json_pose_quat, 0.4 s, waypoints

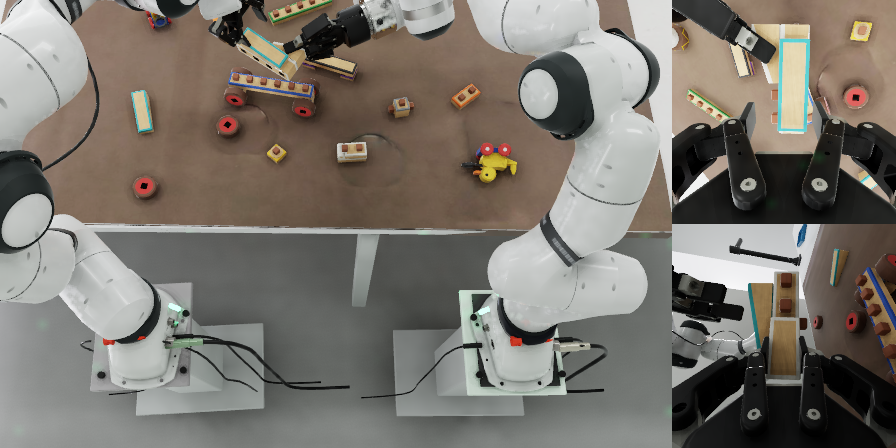R 477 78 188, -39 92 -10, 18 -3 -98, 32. L 474 144 257, 13 -22 -97, -82 53 -23, 56. Camera -275 -21 1153, 36 0 -93, 1 -100 0
{"right": {"position": [0.477, 0.078, 0.188], "rotation": [0.667, -0.712, -0.204, 0.082], "gripper": 0.032}, "left": {"position": [0.474, 0.144, 0.257], "rotation": [0.006, -0.467, 0.875, -0.127], "gripper": 0.056}}

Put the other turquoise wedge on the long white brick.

{"right": {"position": [0.478, 0.077, 0.193], "rotation": [0.664, -0.714, -0.208, 0.081], "gripper": 0.000}, "left": {"position": [0.469, 0.183, 0.279], "rotation": [0.001, -0.547, 0.832, -0.092]}}
